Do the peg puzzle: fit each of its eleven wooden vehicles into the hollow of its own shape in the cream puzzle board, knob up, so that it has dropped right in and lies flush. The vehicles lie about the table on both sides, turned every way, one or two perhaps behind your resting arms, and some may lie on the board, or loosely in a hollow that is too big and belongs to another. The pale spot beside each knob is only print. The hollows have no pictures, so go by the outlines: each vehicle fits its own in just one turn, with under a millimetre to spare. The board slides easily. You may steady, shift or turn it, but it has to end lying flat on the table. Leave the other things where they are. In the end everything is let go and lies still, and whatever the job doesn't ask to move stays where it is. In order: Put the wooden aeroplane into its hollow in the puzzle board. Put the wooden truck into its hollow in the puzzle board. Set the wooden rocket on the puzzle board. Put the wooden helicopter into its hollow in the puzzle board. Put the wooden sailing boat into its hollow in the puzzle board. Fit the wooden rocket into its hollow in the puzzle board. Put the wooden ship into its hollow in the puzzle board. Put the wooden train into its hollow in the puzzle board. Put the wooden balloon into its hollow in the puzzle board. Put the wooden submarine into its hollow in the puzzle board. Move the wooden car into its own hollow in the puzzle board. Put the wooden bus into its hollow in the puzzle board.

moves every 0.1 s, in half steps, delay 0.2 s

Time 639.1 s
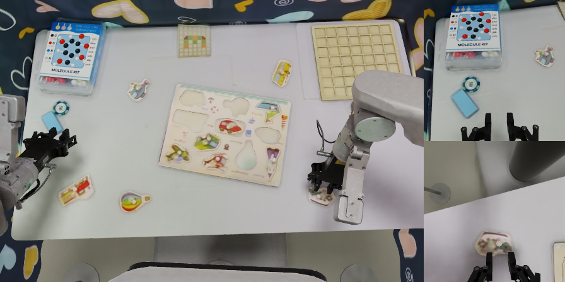C573 R557698283493594466402500521022e612591266 L412685314511569571599499485022e385632191

L479528436494514503500
L490532434493514501500
L504530431493518501500
L504530436494514503500
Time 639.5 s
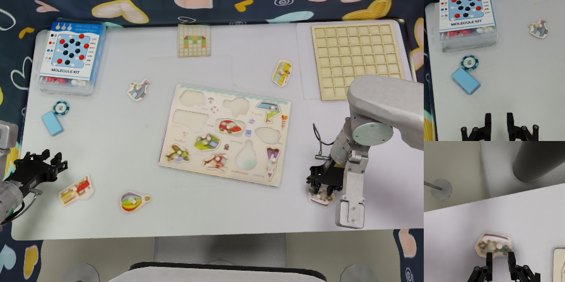C573 R557699282494594466402500517022e612591266 L408690302519572567596500473022e386622182

L507524448496512501500e523490469
L513520456494512500500e523502474
L513514467497510500500
L511512475499510501500
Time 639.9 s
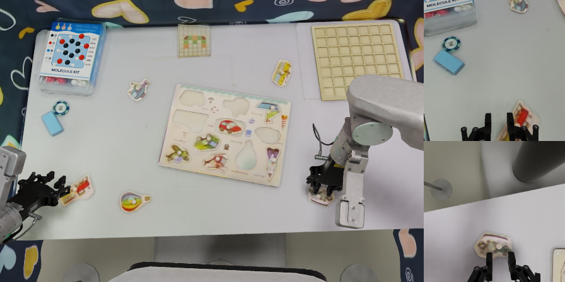C573 R557699282494594466401500517022e612591266 L410695290525574562593500462022e389617176

L510512476497508500500
L508510480497508500500e517514486
L506508483497508500500e518520487
L506504489499506499500
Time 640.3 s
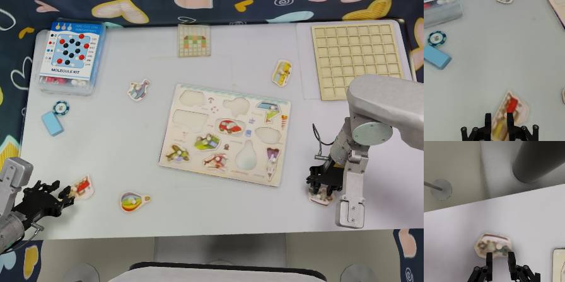C573 R557699282494594466401500517022e612591266 L412697286529575559590500456022e391616174

L506506489499508501500
L506508486499510501500
L504506490499508501500e510514496
L500504494e511518494
